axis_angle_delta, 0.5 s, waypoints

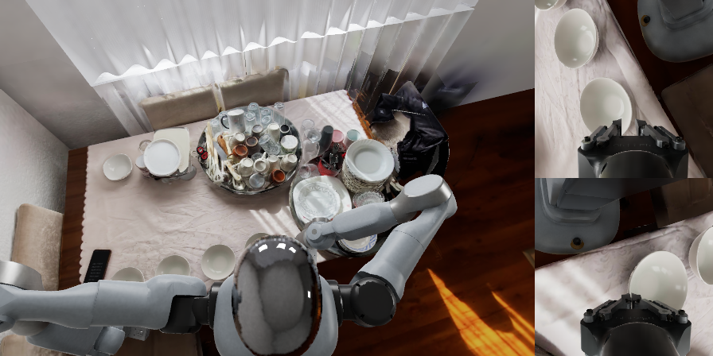R 234 -24 54, 4 49 -87, 7 87 49, 2. L 61 436 109, 44 -12 -89, -86 23 -46, 22. Camera -45 6 1266, 46 1 -89, -1 -100 -2

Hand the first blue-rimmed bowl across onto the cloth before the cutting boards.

right position: 0.1 0.0 0.1; rotation: 0.01 1.00 -0.09 0.4; gripper: 1.8
left position: 0.0 0.0 0.0; gripper: 2.3
